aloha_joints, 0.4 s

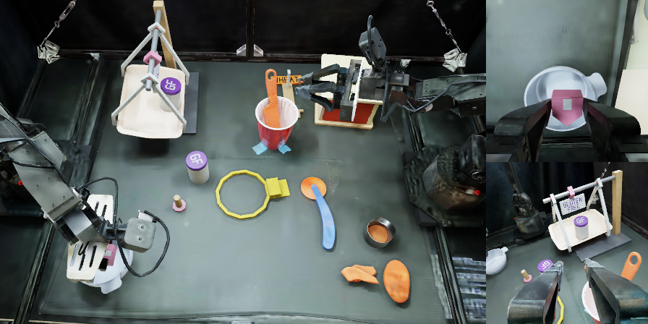R joints -14 -31 61 3 -23 9, 89 -106 260, 25 96 -14, 94 -28 -20, 22. L joints -44 -6 35 0 59 -44, -199 266 92, -1 0 -100, -100 1 1, 36. Camera -427 -3 812, 52 1 -85, 3 -100 0
[-0.767, -0.110, 0.611, 0.001, 1.032, -0.771, 0.57, -0.244, -0.539, 1.056, 0.059, -0.394, 0.156, 0.35]

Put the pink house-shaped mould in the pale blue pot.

[-0.805, -0.157, 0.673, 0.003, 1.018, -0.809, 0.00, -0.244, -0.539, 1.056, 0.059, -0.394, 0.156, 0.36]
